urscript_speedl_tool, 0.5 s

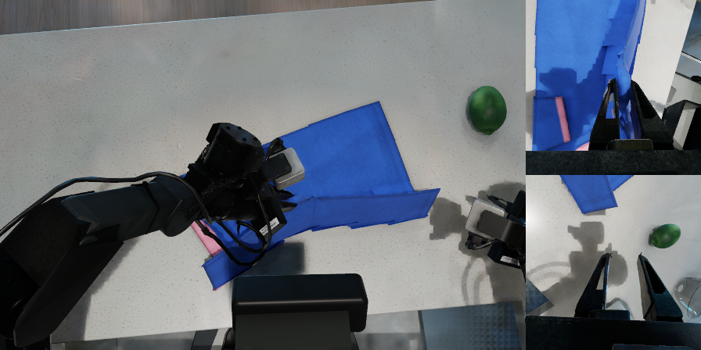R 345 842 158, -21 81 54, 35 -46 82, 29. L 40 845 174, 66 74 13, 39 -19 -90, 12. Camera 1014, 0 97 25, 100 0 0

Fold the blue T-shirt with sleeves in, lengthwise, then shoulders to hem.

speedl(in_tool([0.000, 0.000, 0.000, 0.00, 0.00, 0.00]), a=5) # right
rq_move(179) # right
speedl(in_tool([-0.017, -0.132, 0.019, -0.01, -0.01, -0.01]), a=5) # left
rq_move(255) # left
